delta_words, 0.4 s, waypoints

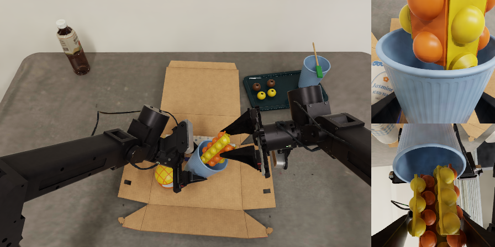R 78 505 298, -94 33 3, -6 -9 -99, 54. L 30 617 301, 79 62 2, 3 -1 -100, 69. Camera 718, -1 82 57, 100 1 0

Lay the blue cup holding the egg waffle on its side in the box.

R left 16 down 38 away 4 cw 1 tipright 1 close 14 L tipaway 0 close 13
